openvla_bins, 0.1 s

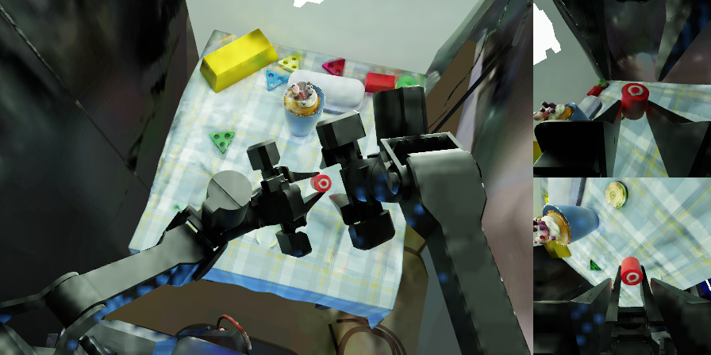R 98 6 619, -35 3 93, 31 94 9, 44. L 80 10 660, 85 -34 41, 33 94 9, 24. Camera 753, 0 -34 -94

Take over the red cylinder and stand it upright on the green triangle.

139 130 115 131 132 124 134 120 126 133 123 126 117 40
